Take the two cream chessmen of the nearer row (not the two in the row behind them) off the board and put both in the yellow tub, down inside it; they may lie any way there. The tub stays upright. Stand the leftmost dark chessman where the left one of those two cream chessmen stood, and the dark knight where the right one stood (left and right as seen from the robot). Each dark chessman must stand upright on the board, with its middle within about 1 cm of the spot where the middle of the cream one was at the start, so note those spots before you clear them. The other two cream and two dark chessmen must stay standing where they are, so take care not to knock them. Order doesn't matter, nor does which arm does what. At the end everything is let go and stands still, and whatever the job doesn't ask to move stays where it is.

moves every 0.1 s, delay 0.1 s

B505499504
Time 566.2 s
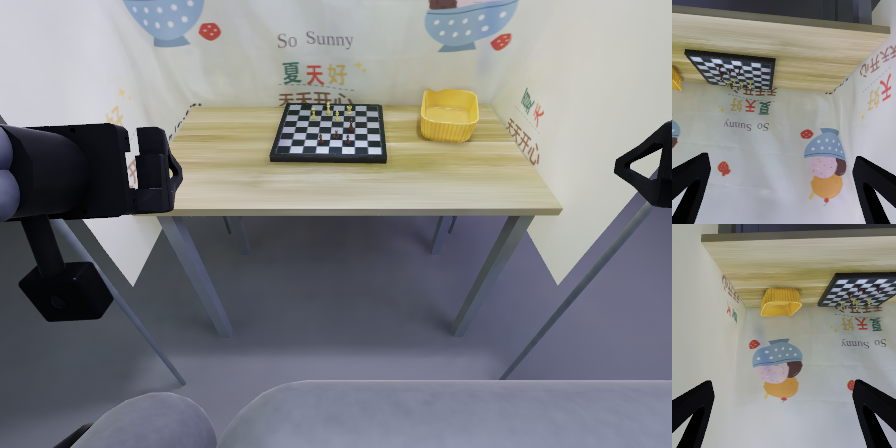C545 R582554319502559581400499503089e614570224 L450557319500562578400504496089e418570223

B510499505
B515498506
B518498506
B519497507
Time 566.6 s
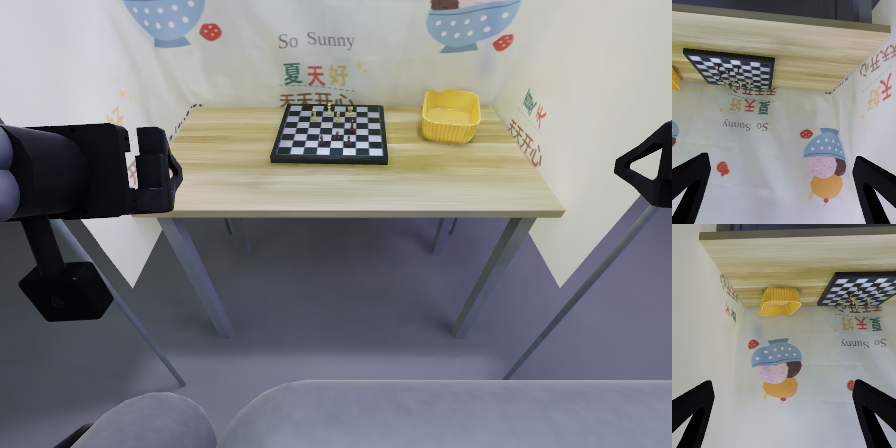C545 R579546319502559581400499503089e611562224 L448549319500562578400504496089e415563223

B519497508
B519497508
B518497508
B518497507
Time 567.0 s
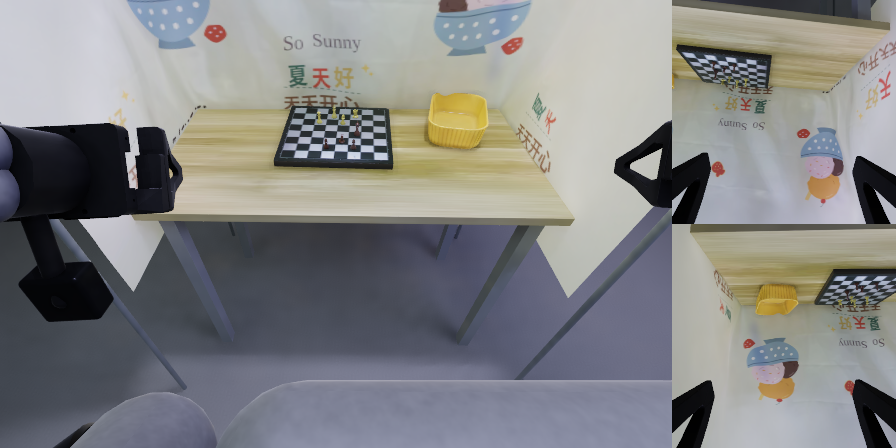C546 R580549321500559581400499501089e614565226 L449552319498562578400504495089e418565222

B518497507
B518497507
B519497507
B519497508
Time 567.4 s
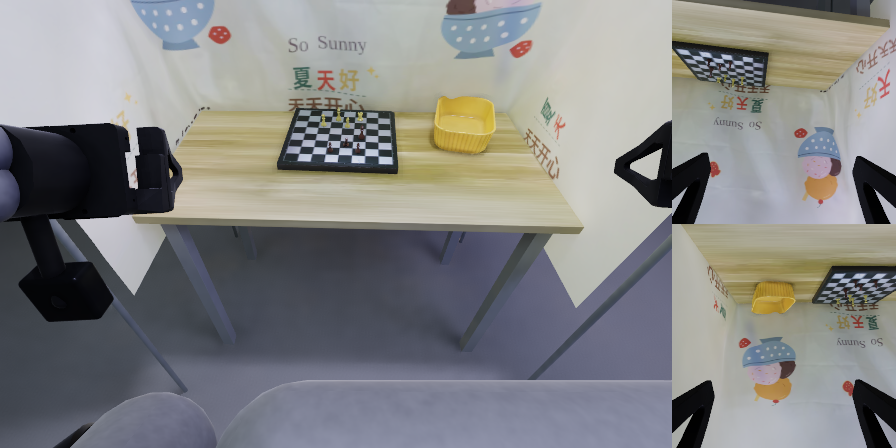C545 R581547318502559581400499503089e613563222 L449550318500562578400504497089e417564222

B519497508
B519497508
B518497507
B518497507
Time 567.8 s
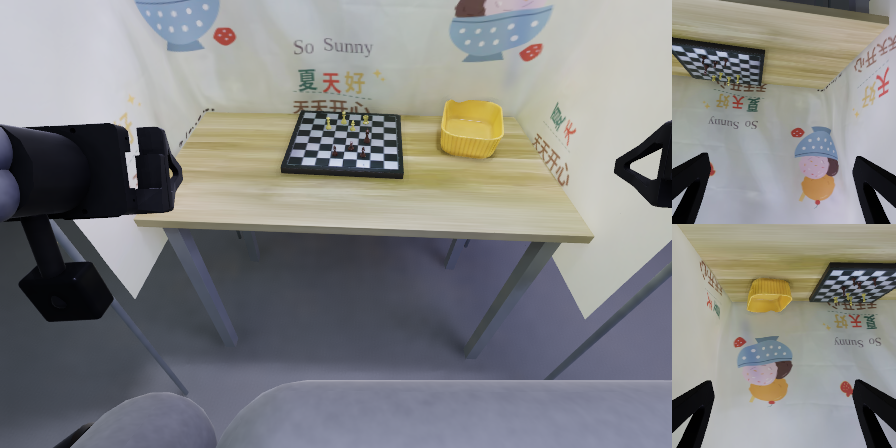C545 R581547319501559581400499502089e615563224 L450550317499562578400504495089e419564221

B518497507
B519497507
B519497508
B519497508
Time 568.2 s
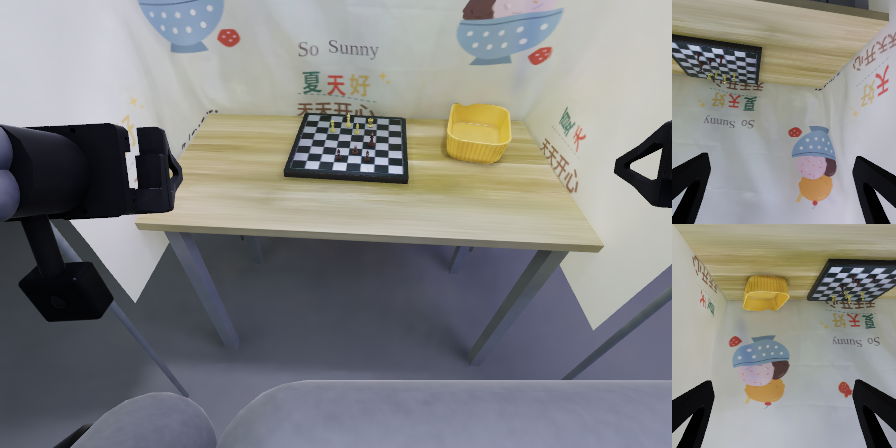C546 R582548317502559581400499503089e614564222 L450551317500562578400504496089e418565221

B519497508
B518497508
B518497507
B518497507
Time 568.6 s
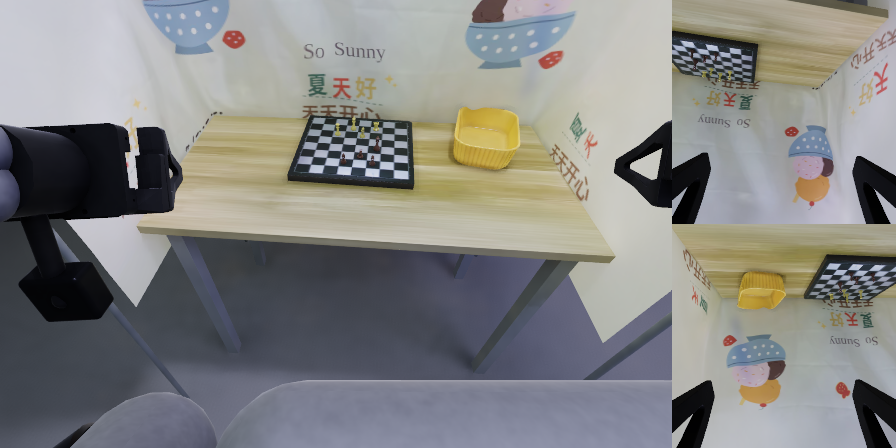C545 R580547320501559581400499502089e613563224 L448550319499562578400504496089e416563222

B519497507
B519497507
B519497508
B519497508
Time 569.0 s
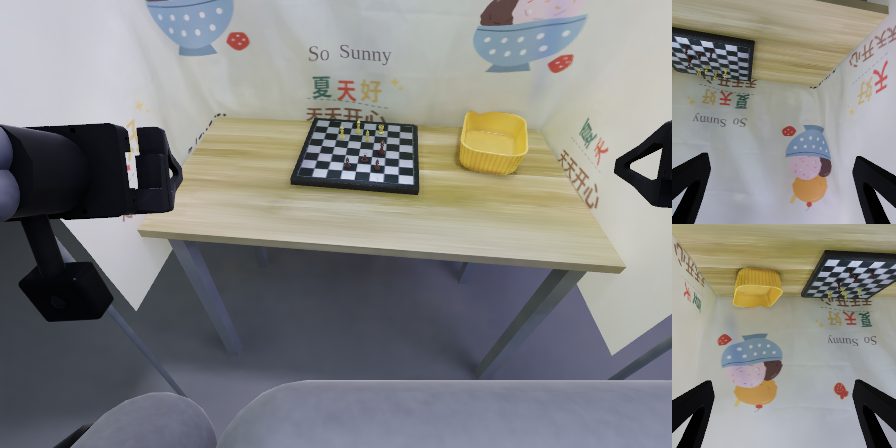C546 R576548318502559581400499503089e609564222 L445551318500562578400504496089e413565222

B518497507
B518496507
B518496507
B518497507
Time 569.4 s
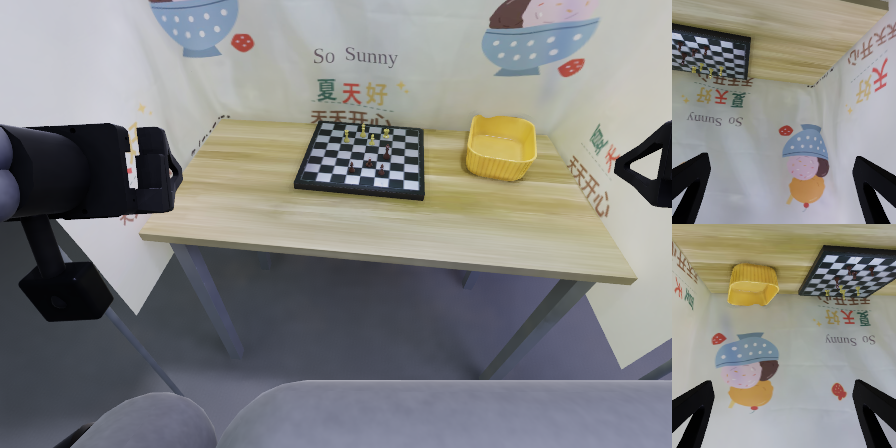C545 R576551317501559581400499502089e609567222 L445554316499562578400504496089e413567220

B519497508
B519497508
B519497508
B519497507
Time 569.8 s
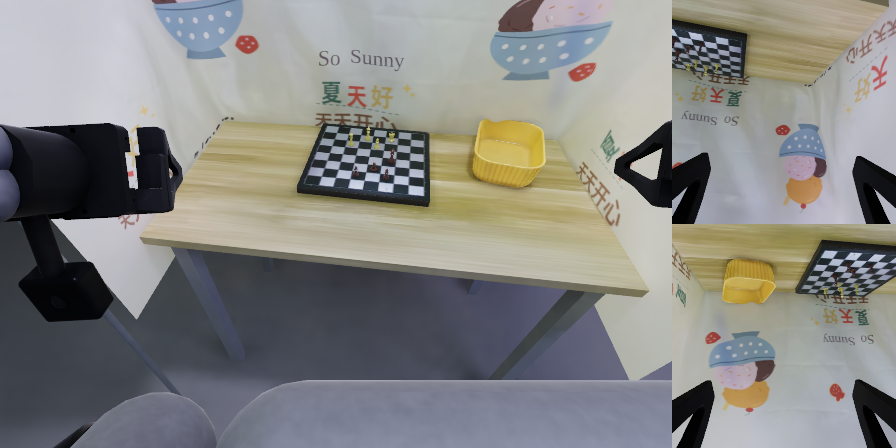C546 R580548317502559581400499503089e612564221 L448551317500562578400504497089e416564221

B518497507
B518497507
B518498507
B518498508
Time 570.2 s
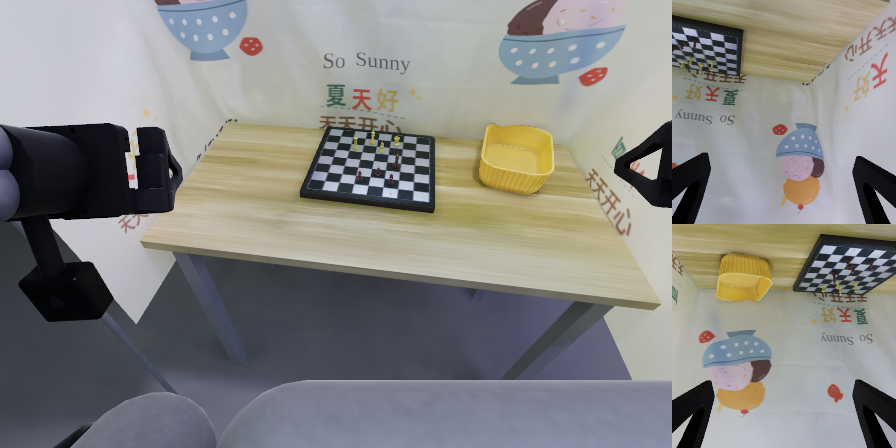C545 R581549318501559581400499503089e613565222 L449552317499562578400504496089e417565221

B519498508
B519498508
B519498507
B519498507
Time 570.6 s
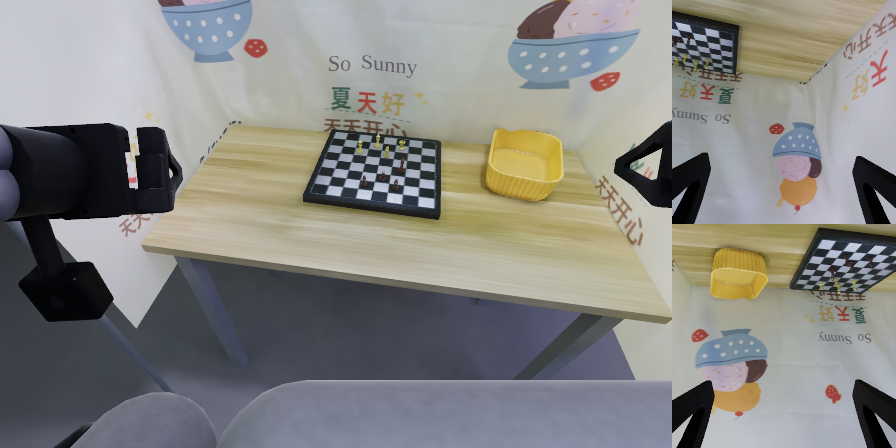C545 R583549322502559581400499503089e614565226 L451552322500562578400504497089e418566226

B519498507
B519499508
B519499508
B519499507
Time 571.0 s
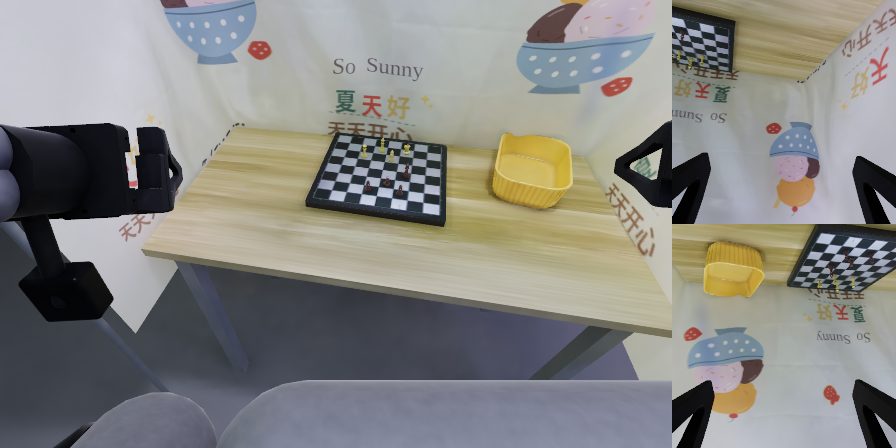C546 R580550318500559581400499501089e614566223 L449553316498562578400504494089e418566219

B519499507
B518499507
B518499508
B518498508
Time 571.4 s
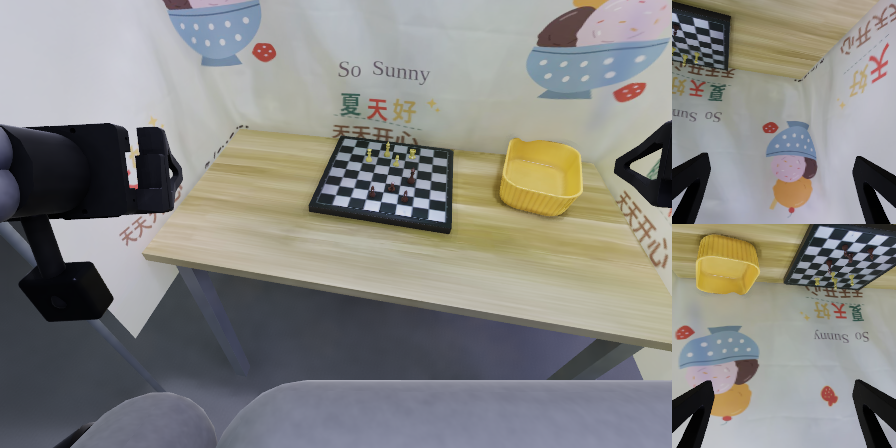C545 R581546320501559581400499502089e614562225 L450549319499562578400504495089e418562222

B519498508
B519498507
B519499507
B519499507
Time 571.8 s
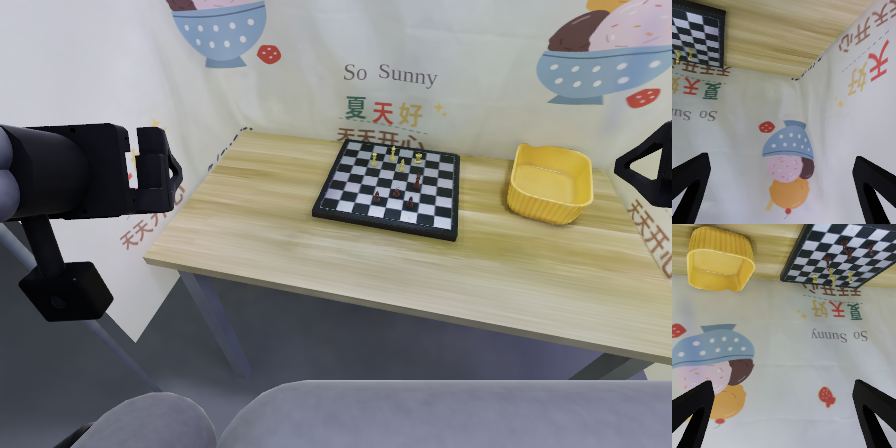C545 R580546314501559581400499502089e612562218 L448549313499562578400504496089e416562216

B519499507
B519499508
B519499508
B519499507
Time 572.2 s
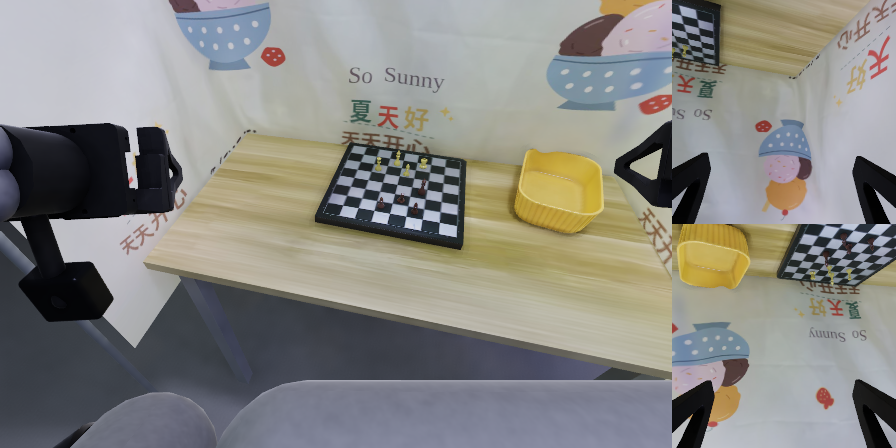C546 R577551322501559581400499502089e610567227 L445554320499562578400504495089e414567224

B519498507
B519498507
B519498508
B519499508
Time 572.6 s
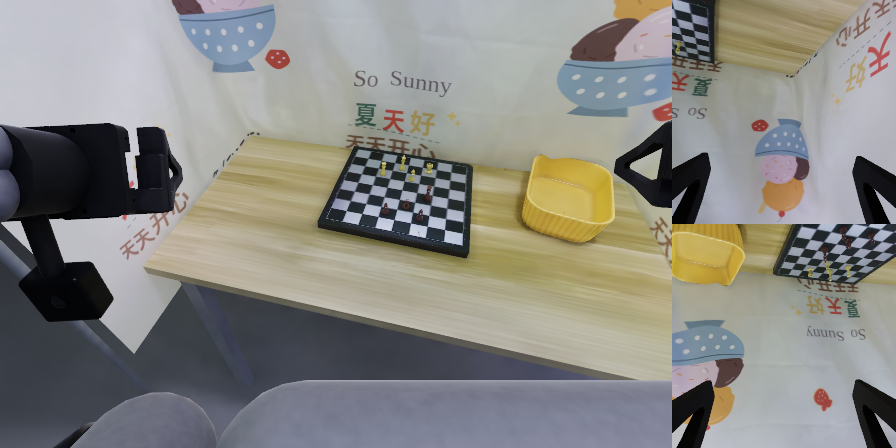C545 R579549318501559581400499503089e611566222 L448552317499562578400504496089e415566221

B519499508
B519499507
B519499507
B519499507
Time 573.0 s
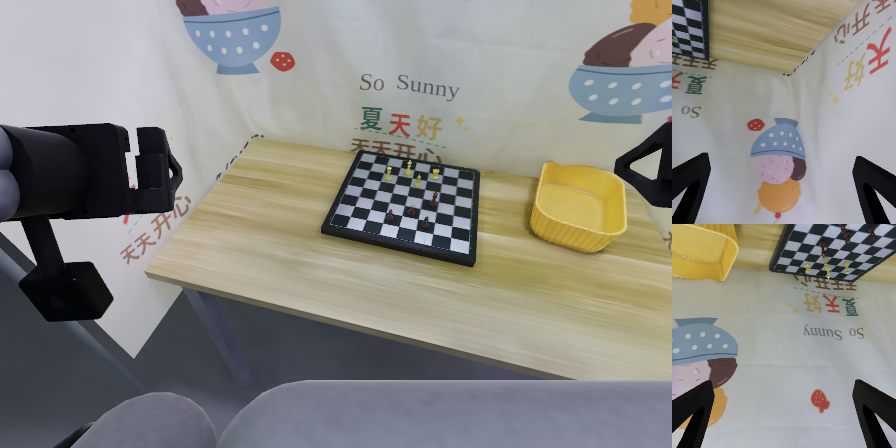C545 R580548318502559581400499504089e611564222 L448551319500562578400504497089e415565223

B518499508
B518498508
B518498507
B519498507
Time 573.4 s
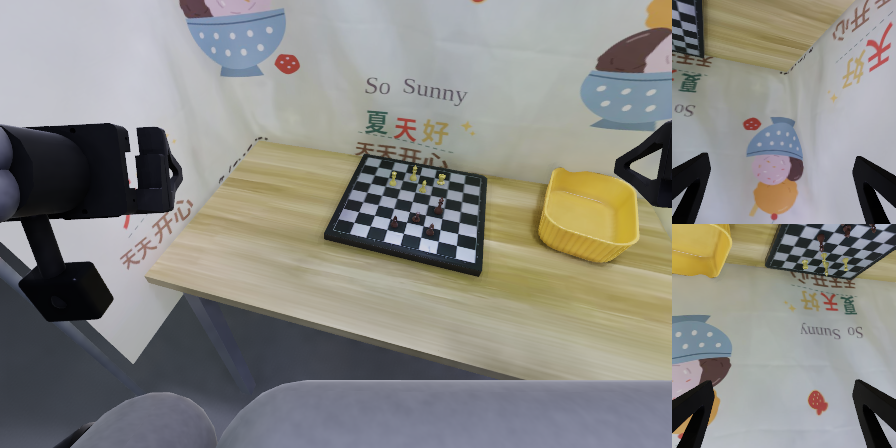C546 R582551319501559581400499502089e615568224 L451554319499562578400504496089e419568222

B519499507
B519499508
B519499508
B519499508
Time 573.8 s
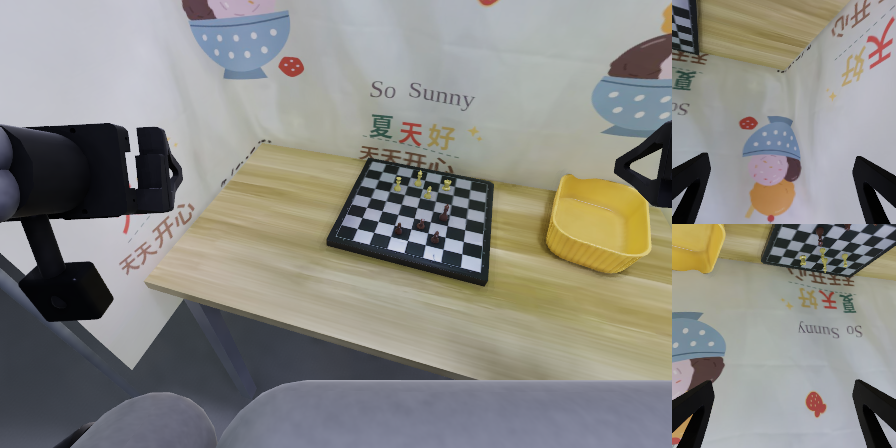C546 R582549317501559581400499502089e614565222 L450552317499562578400504496089e418565220

B519498507
B519498507
B519498507
B519499507
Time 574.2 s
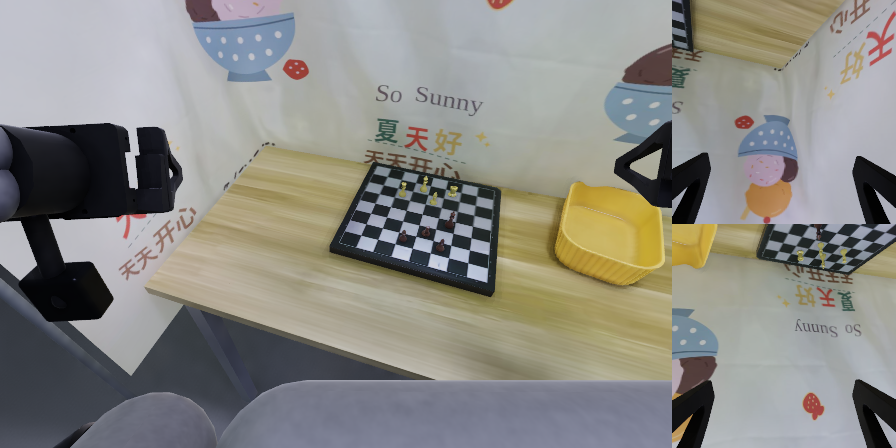C546 R579548317502559581400499503089e612564221 L448551317500562578400504496089e415565220

B519499508
B519499508
B519499508
B519498507
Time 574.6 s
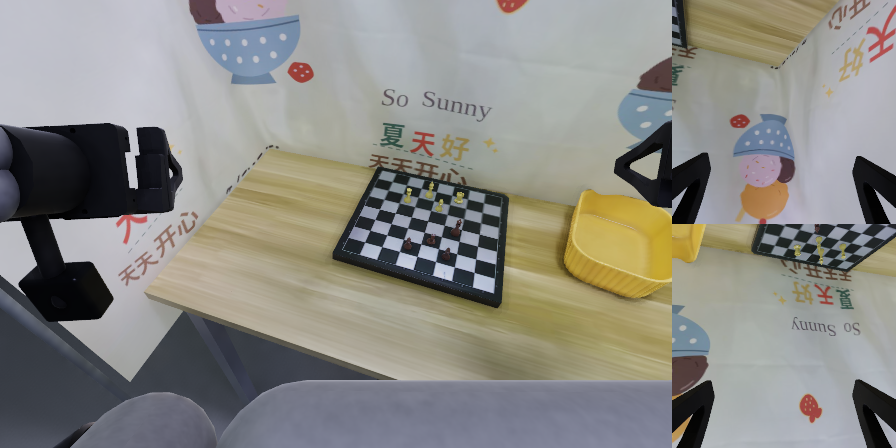C546 R580548319501559581400499503089e613564223 L449551318499562578400504496089e416565222

B519498507
B519498507
B519499507
B519499508
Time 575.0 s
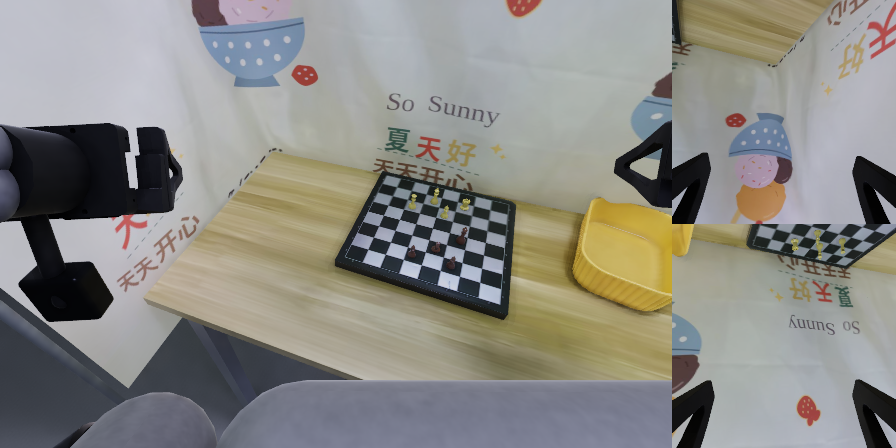C545 R582548320501559581400499503089e614564225 L450551320500562578400504496089e418564224

B519499508
B519499508
B519498508
B519498507
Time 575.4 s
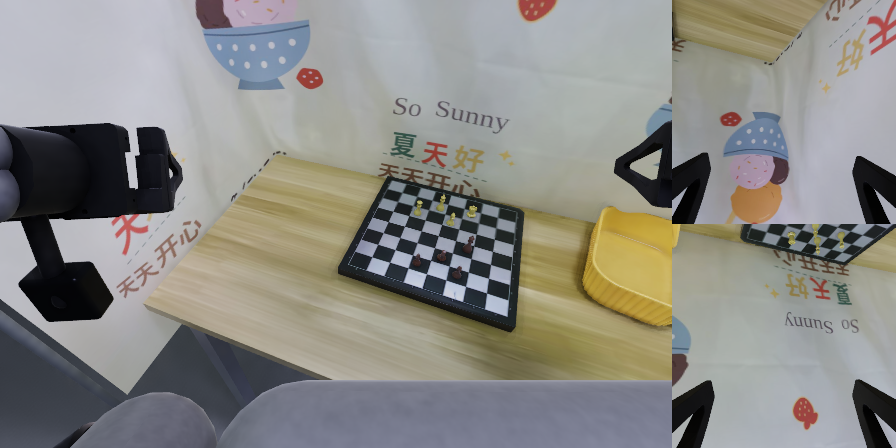C546 R583548318501559581400499502089e616564222 L451551317499562578400504496089e419564221

B519498507
B519499507
B519499507
B518499508
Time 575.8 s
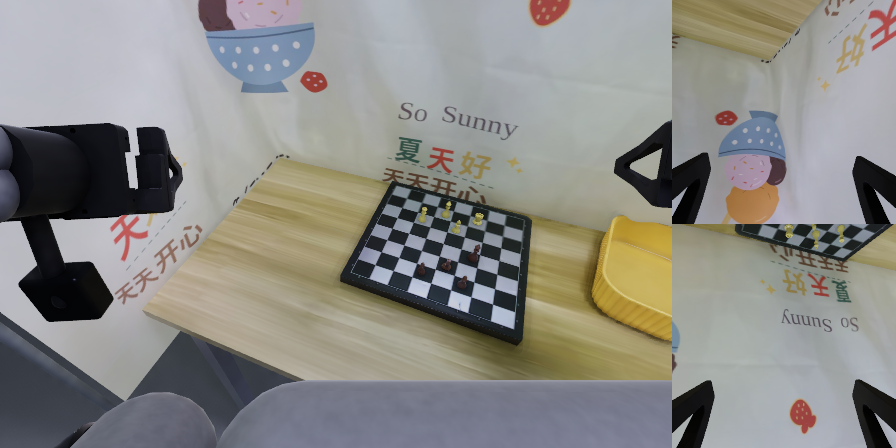C545 R581545315501559581400499502089e614561220 L449548314499562578400504496089e418561218

B518499508
B518498508
B519498507
B519498507
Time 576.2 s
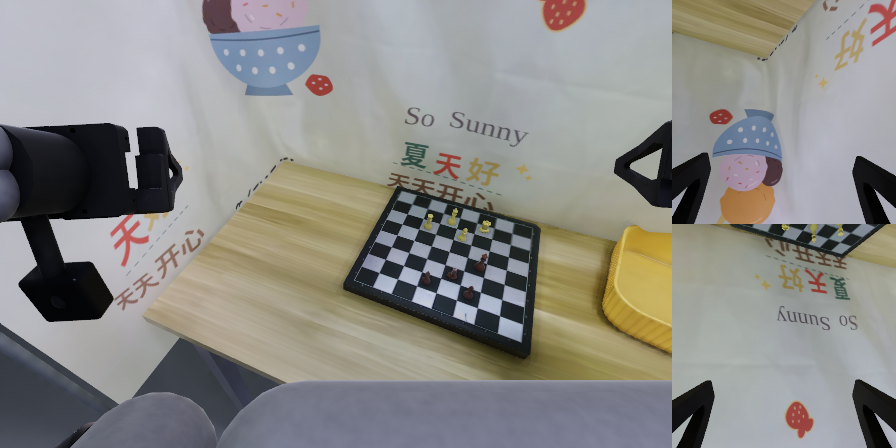C546 R582545317500559581400499501089e615561222 L450548315499562578400504495089e419561218

B519499507
B519499507
B514499505
B509500503
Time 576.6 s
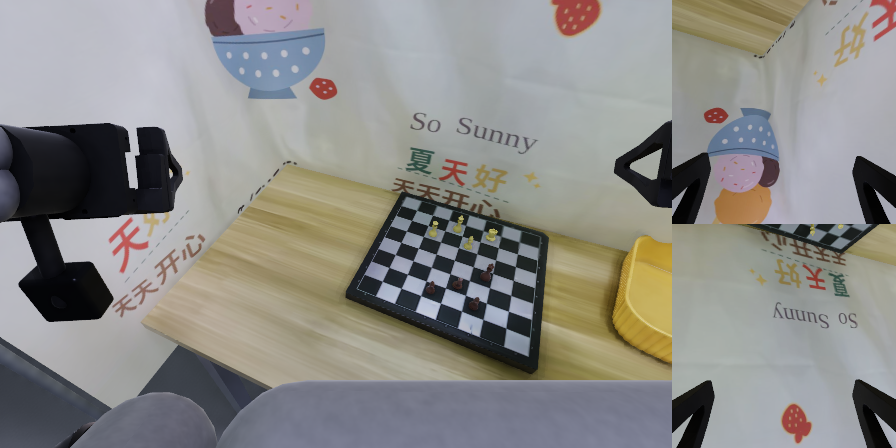C545 R583549320501559581400499502089e616565224 L452552319499562578400504496089e420566222

hold
hold
hold
hold
R495509510492503501460
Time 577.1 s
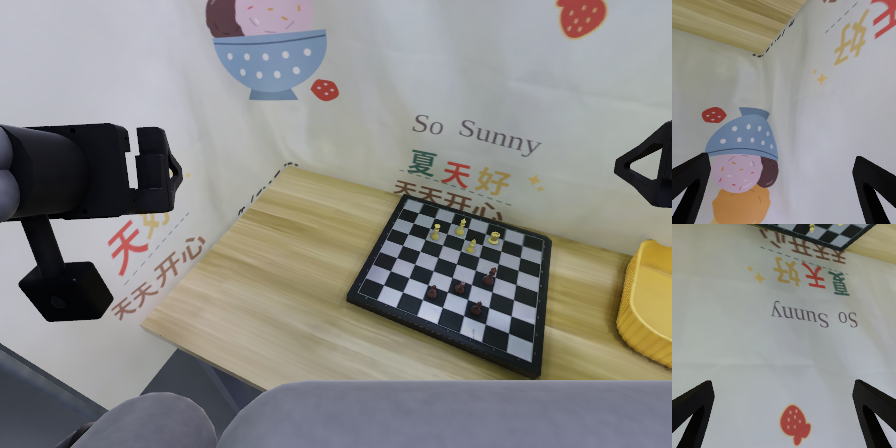C545 R583549319501559581400499502089e616565225 L452552318499562578400504496089e420566222

R489519520485505503460
R484527525483504503460
R484527524486503502479
R485525523488503502494
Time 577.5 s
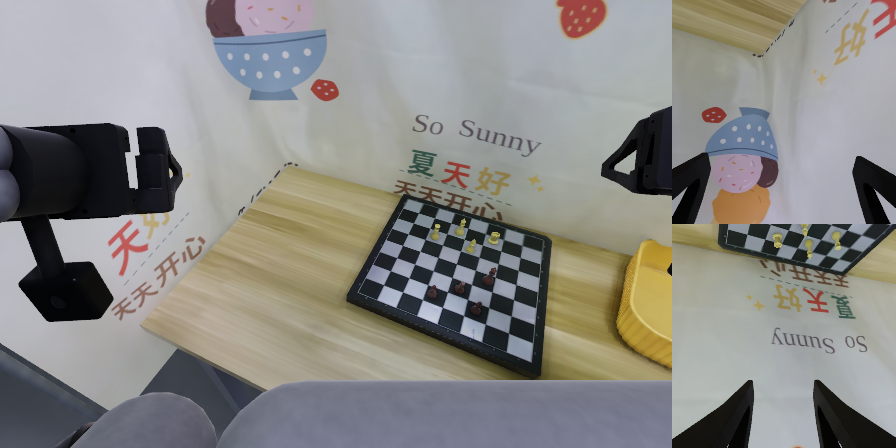C545 R580557327504572569401496510035e621558232 L452552318499562578400504496089e420566222

R491516514492502501500e506492523
R492516515492502501500
R489513520493503501500
R487520524490504501500
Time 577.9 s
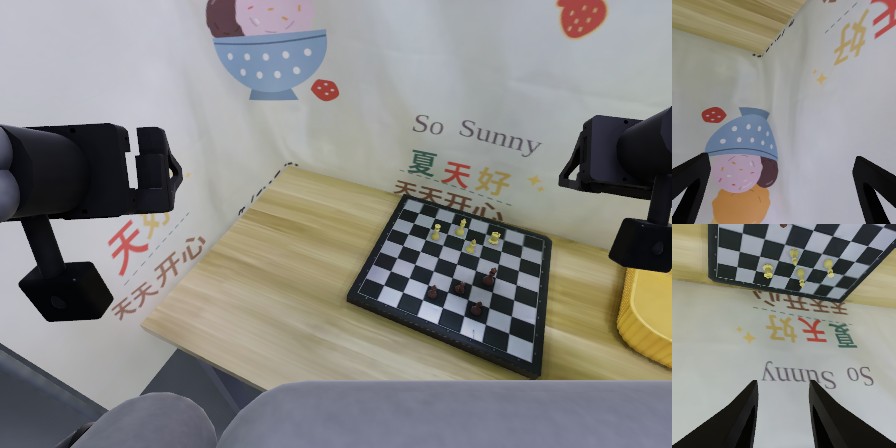C545 R575566334504582557401494515032e623553242 L452552318499562578400504496089e420566222

R491515515493502500500
R492515514493502500500
R491521519490504502500
R487527523487504502500
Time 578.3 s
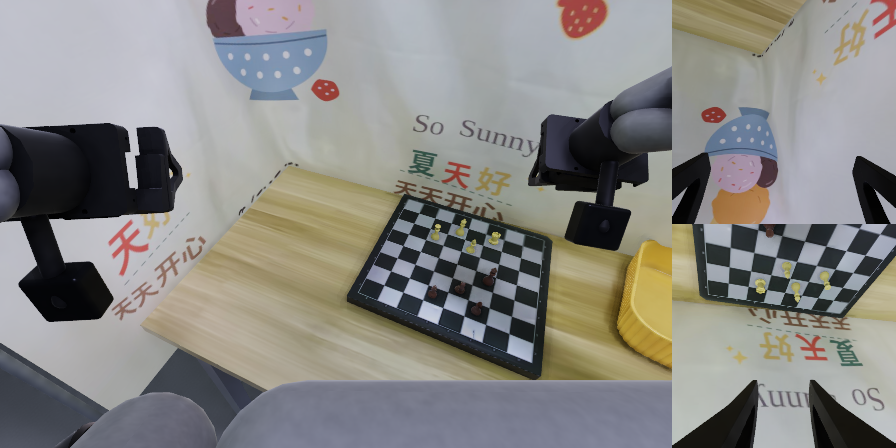C545 R572572341505588547402494520032e624546252 L452552318499562578400504496089e420566222

R490517514492501501500e498478524
R490517513493501501500e497475523
R488515519493502501500
R488519525491504501500
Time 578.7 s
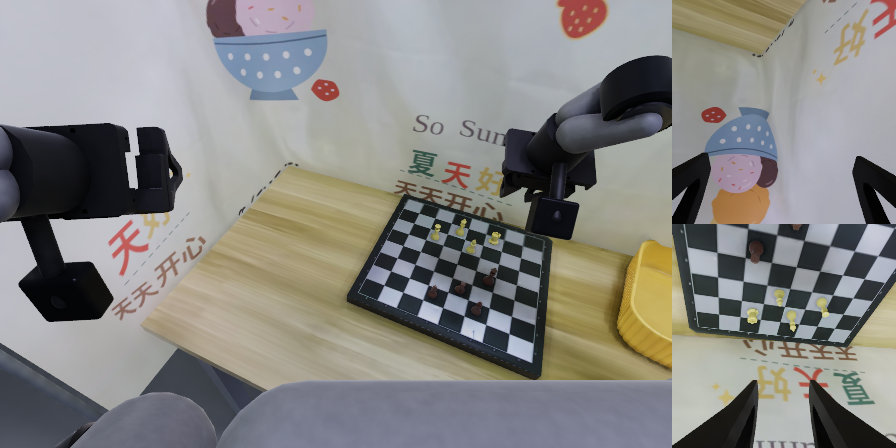C545 R568582347504594533403495525032e623538263 L452552318499562578400504496089e420566222

R490516514493502501500
R490518512492502501500
R489525516489503502500e479476533
R488531520487504502500e472474541
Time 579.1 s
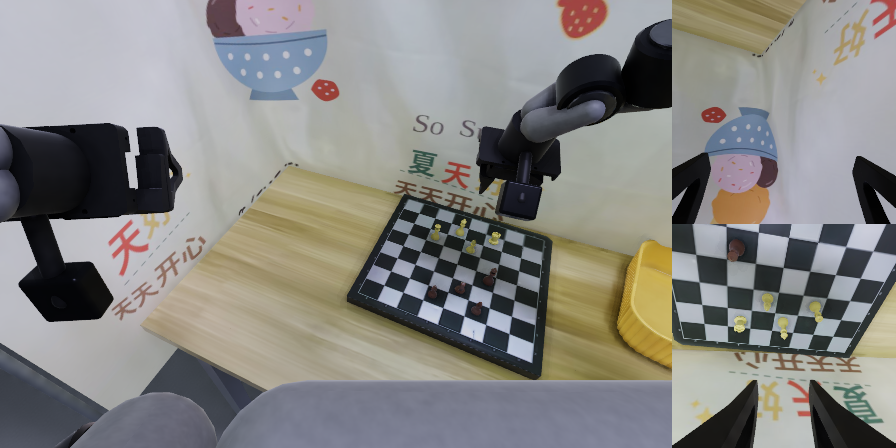C545 R565589355503598522405496530032e617530275 L452552318499562578400504496089e420566222

R490516513493502500500
R490514514494502500500
R488524515490503502500
R489530517488503502500e464495537
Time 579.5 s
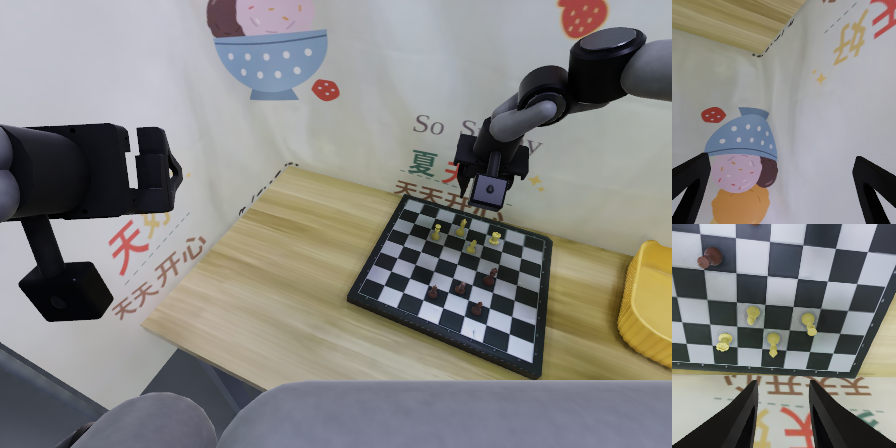C545 R561597362502600510407498535032e608523287 L452552318499562578400504496089e420566222

R490524508491501501500e472496526
R492518508497499500500
R491515508
R494516508
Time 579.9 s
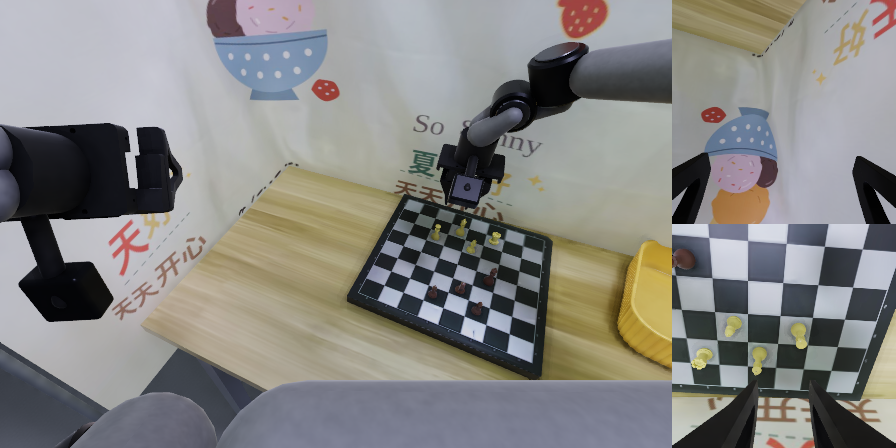C545 R558605367500600501407500538032e598523297 L452552318499562578400504496089e420566222

R494515505
R495511505
R496509503e491500507
R497508503e492499506
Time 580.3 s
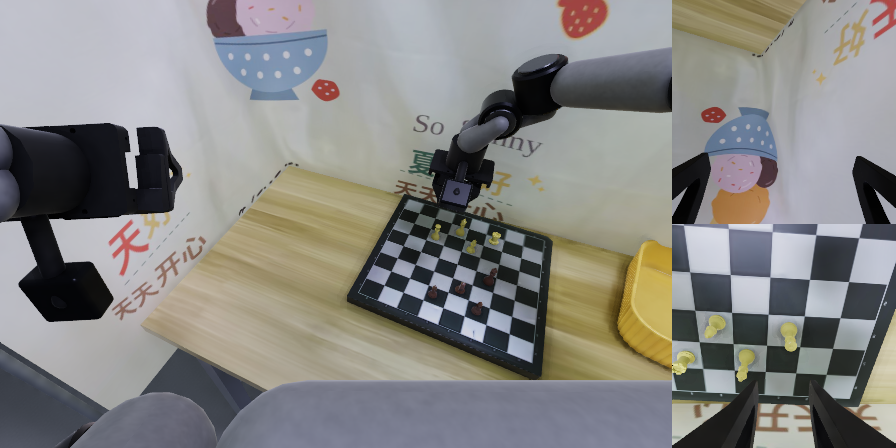C545 R556610369500600500407500537032e595526300 L452552318499562578400504496089e420566222

R498507503
R497505505
R496507503
R497506500
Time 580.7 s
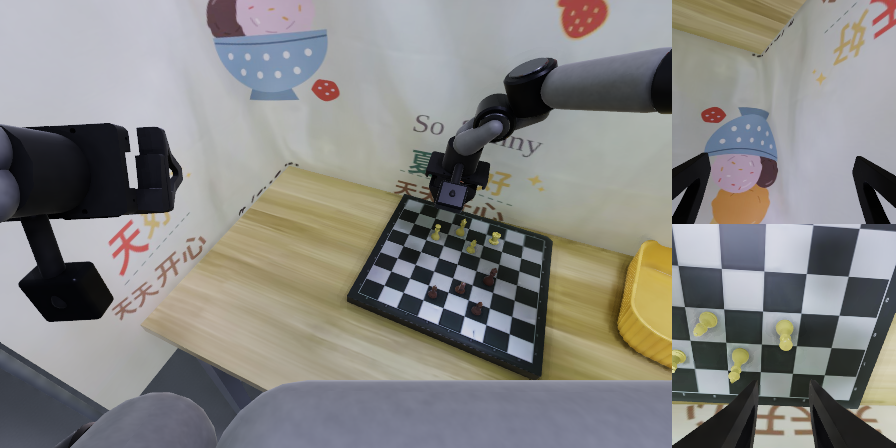C545 R556612371500600501407500537032e593526302 L452552318499562578400504496089e420566222

R498504499
hold
hold
hold
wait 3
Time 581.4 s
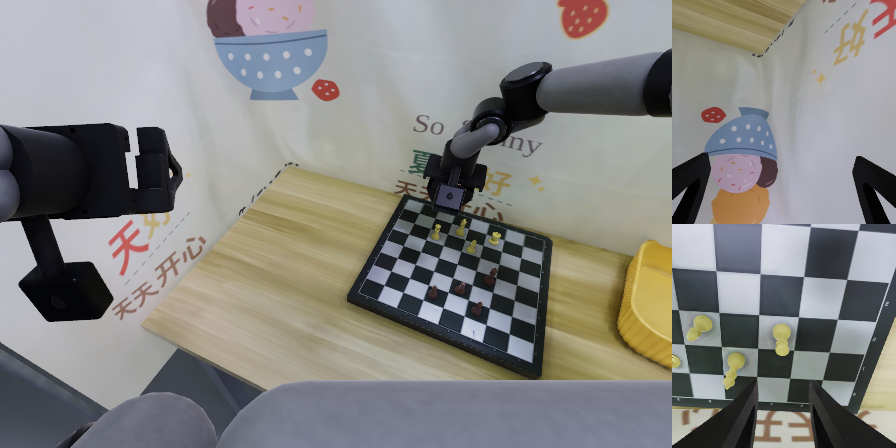C545 R555613371500600500407500537032e592527302 L452552318499562578400504496089e420566222

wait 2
R500512499
R499521498
R500525496
R501515498
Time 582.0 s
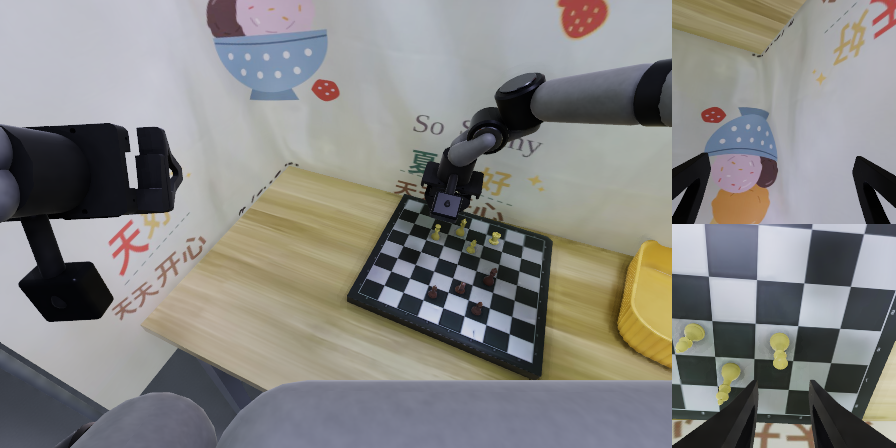C545 R554619370499600500407499536032e592529303 L452552318499562578400504496089e420566222

R501510501
R501510502
R501512501
R501512499
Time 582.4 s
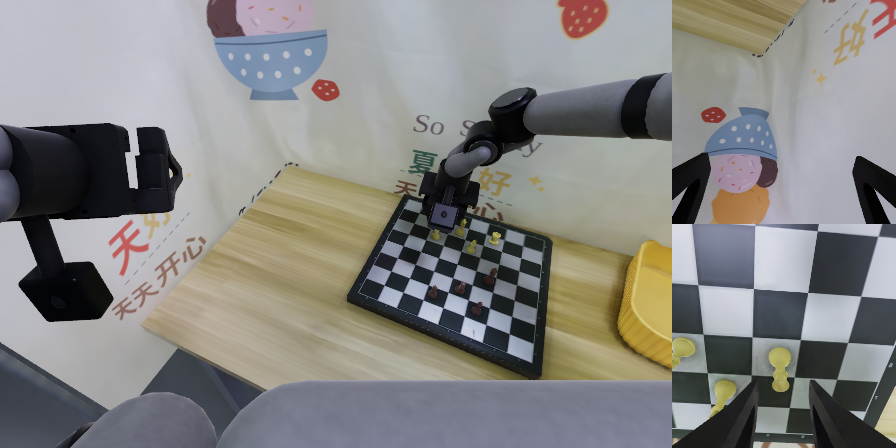C545 R554623370499600500407499536032e591532304 L452552318499562578400504496089e420566222

R501509500
R501507501e496499503
R501507501e495499503
R501507501
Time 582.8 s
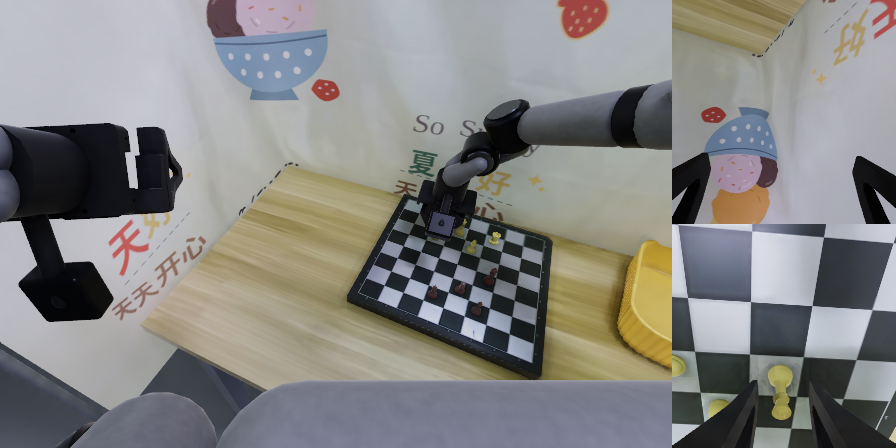C545 R554628369499600499407500537032e590534305 L452552318499562578400504496089e420566222

R499502502
R501500502
hold
hold
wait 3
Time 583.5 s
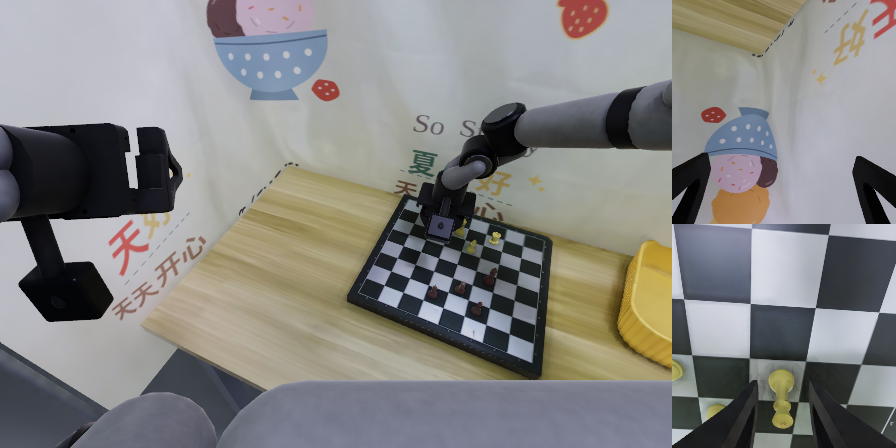C545 R554629370500600500407500536032e589534305 L452552318499562578400504496089e420566222

hold
hold
R500500500500499500468
R499500500500499500468
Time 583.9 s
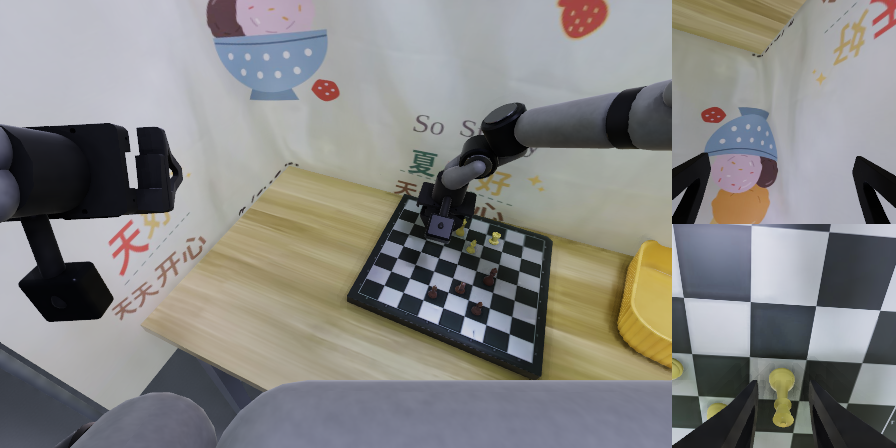C545 R554629370500600500407500536025e589534305 L452552318499562578400504496089e420566222

R499500500500500500483
R500500500500500500487
R500500499500500500487
R499500499500500500487
R500476500
R500451501
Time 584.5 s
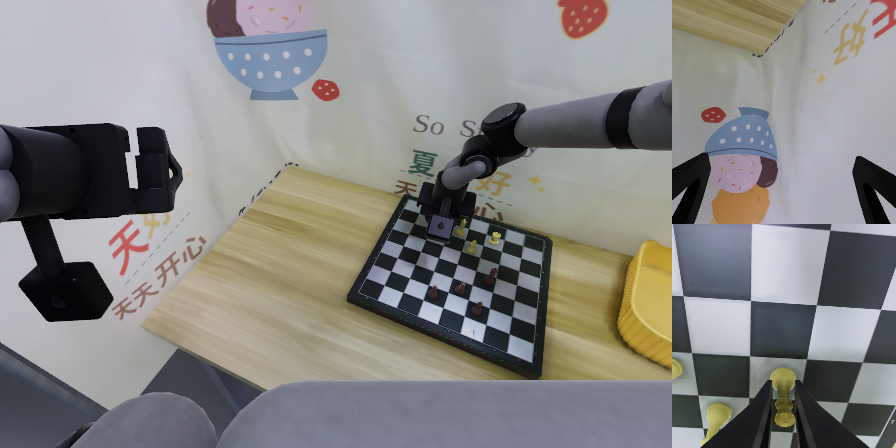C545 R554628369500600500407501536014e590533305 L452552318499562578400504496089e420566222

R500457505
R501478508
R501500498
R501504495
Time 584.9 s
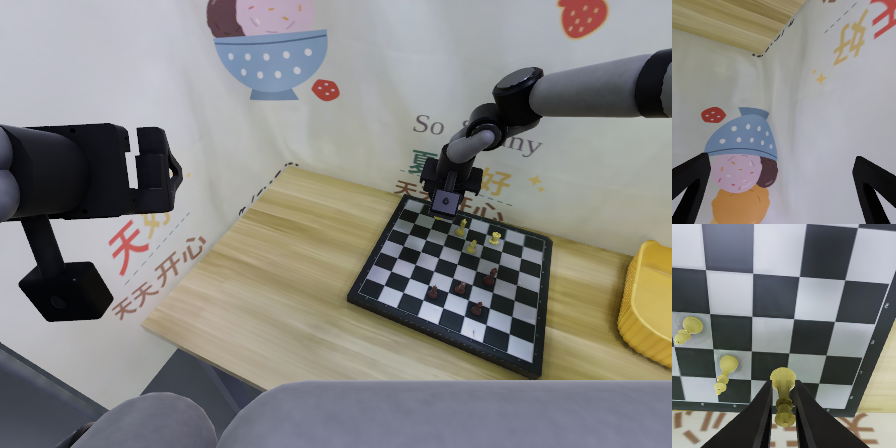C545 R554616372500600502407499536014e591526303 L452552318499562578400504496089e420566222

R501502496
R502501497
R501501498
hold
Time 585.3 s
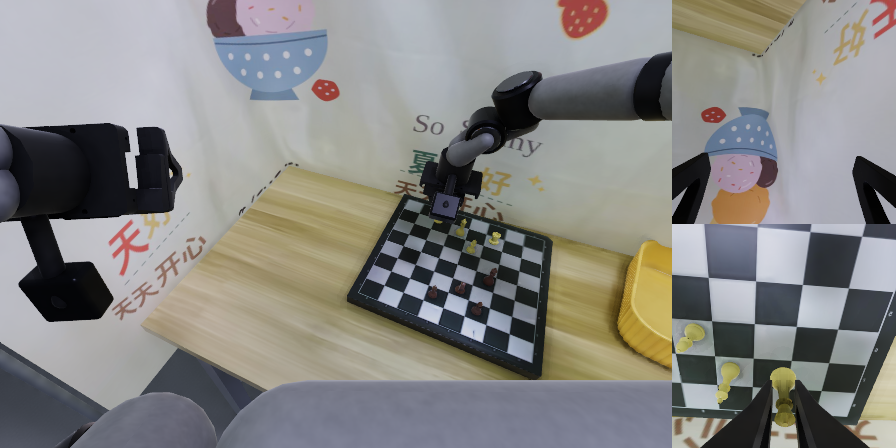C545 R554617371501600501407500536014e591527303 L452552318499562578400504496089e420566222

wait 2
R510491496500503500490
R519481492500505500490
R529481493501507500490
R532485494502506500490
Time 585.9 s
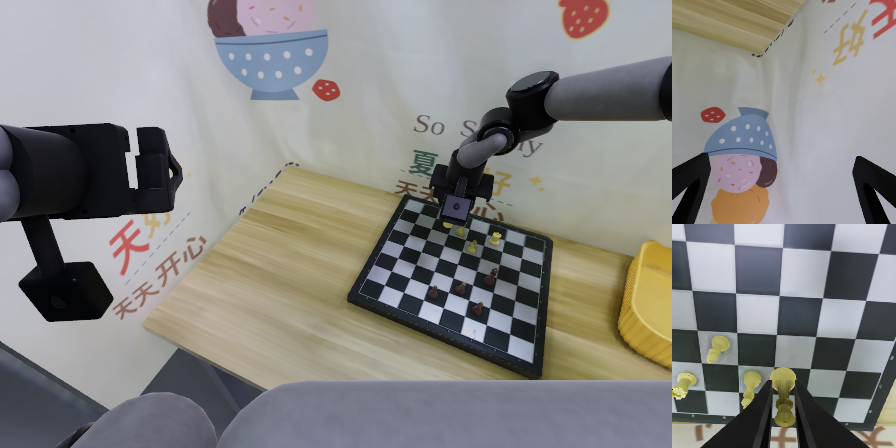C545 R559614366500600498408501539014e596525300 L452552318499562578400504496089e420566222

R535491490501506500490
R534495488501505500490
R535496489501505500490
R534495490502505500490
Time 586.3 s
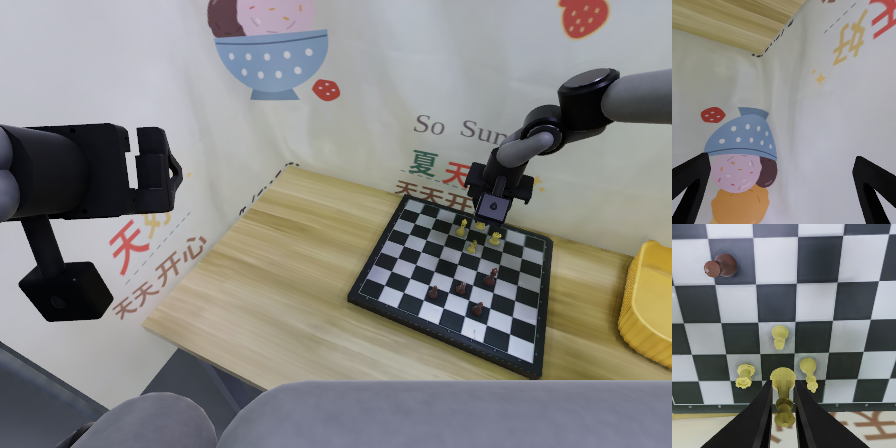C545 R573612361500600499411501547014e605523292 L452552318499562578400504496089e420566222

R521496495502503499490
R520496495501503500490e508496489
R528497492501503499490e511497485
R533496490502504500490
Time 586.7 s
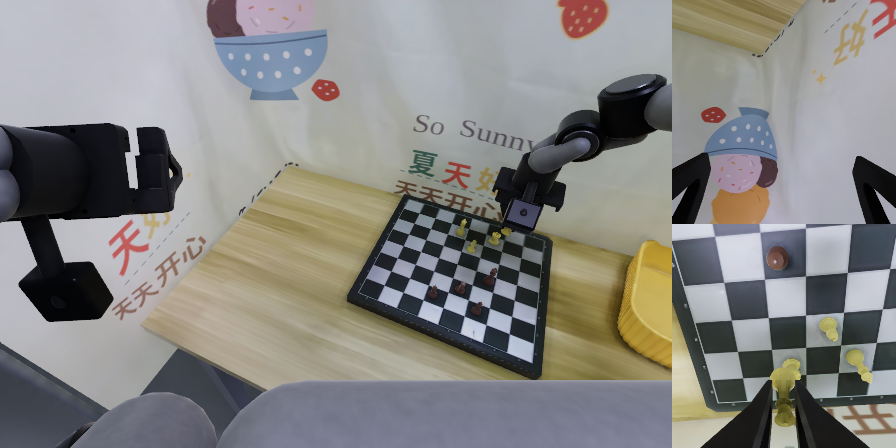C545 R584612357501600499414502551014e611523285 L452552318499562578400504496089e420566222

R518496495501503501490
R520496494501503500490
R528497491501503499490
R535497489501504500490
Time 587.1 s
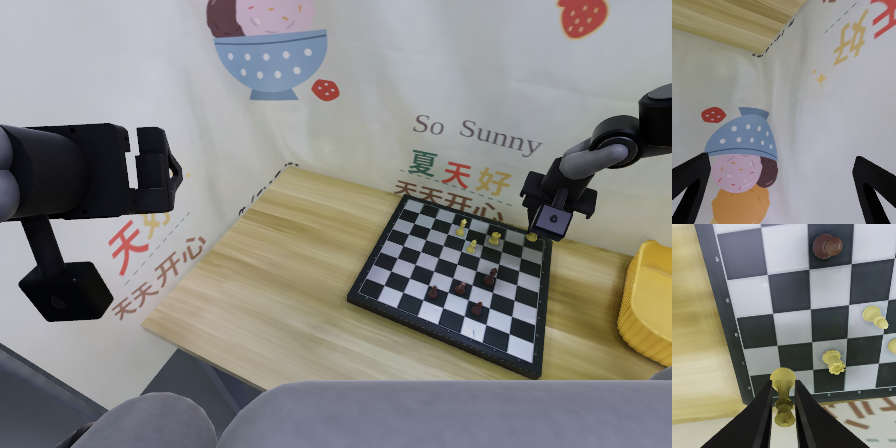C545 R594611353501600499417501555014e616525279 L452552318499562578400504496089e420566222

R520498494
R520496496502503500490
R529495492502504499490
R534497489501505500490
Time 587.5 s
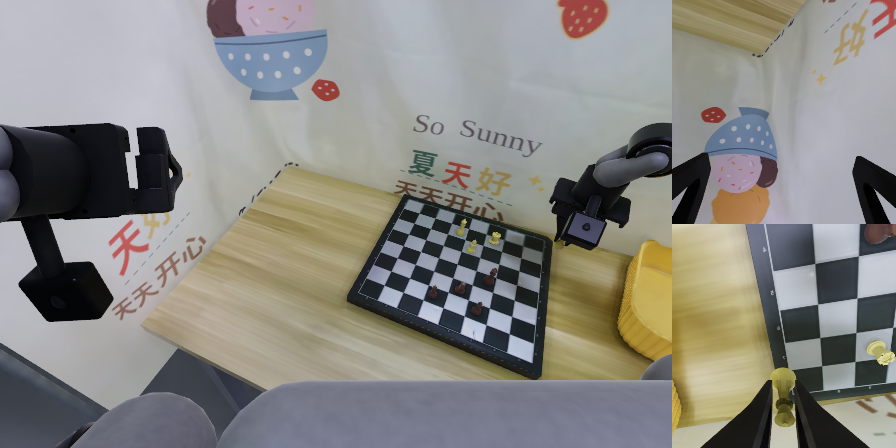C545 R604611349501600499419501559014e620528272 L452552318499562578400504496089e420566222

R519498495501503501490
R521496496502503500490e507516485
R530495492501504499490e508523480
R536497489501506500490
